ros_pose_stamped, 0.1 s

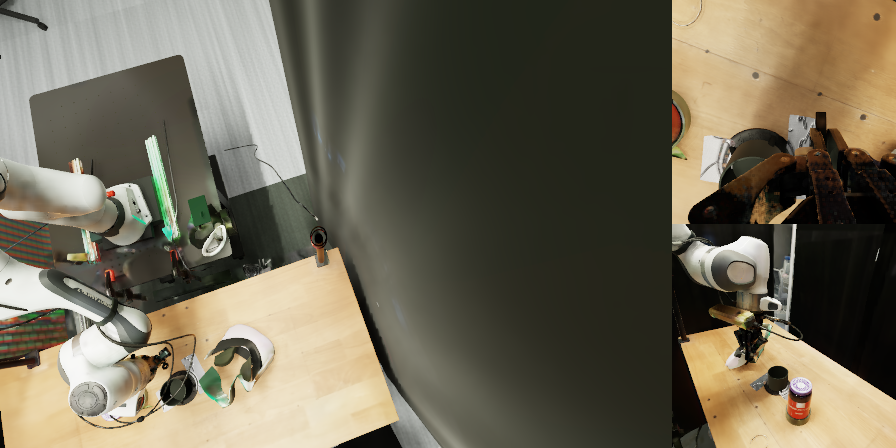R 474 103 160, -11 -3 -99, -40 92 1, 7. Camera 492 629 1258, -23 7 -97, 28 96 0
pose: {position: {x: 0.4742, y: 0.1029, z: 0.1597}, orientation: {x: 0.204, y: -0.977, z: 0.005, w: 0.056}}
gripper: {position: 0.0074}

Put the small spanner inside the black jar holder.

pose: {position: {x: 0.5218, y: 0.0926, z: 0.1486}, orientation: {x: 0.216, y: -0.976, z: 0.002, w: 0.026}}
gripper: {position: 0.0001}
